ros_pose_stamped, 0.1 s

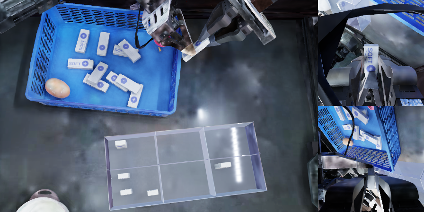R 273 -117 185, -29 70 -65, -40 -71 -58, 8. L 259 -88 174, -41 -71 -57, 81 1 -59, 19. Camera 1 0 729, 24 -4 -97, -1 -100 4
right_pose: {position: {x: 0.2731, y: -0.1174, z: 0.1850}, orientation: {x: -0.899, y: 0.138, z: 0.217, w: 0.355}}
right_gripper: {position: 0.0083}
left_pose: {position: {x: 0.2594, y: -0.0883, z: 0.1741}, orientation: {x: 0.537, y: 0.707, z: -0.458, w: 0.057}}
left_gripper: {position: 0.0192}

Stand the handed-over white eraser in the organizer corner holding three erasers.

right_gripper: {position: 0.0000}
left_pose: {position: {x: 0.2593, y: -0.0882, z: 0.1739}, orientation: {x: 0.537, y: 0.706, z: -0.458, w: 0.057}}
left_gripper: {position: 0.0398}
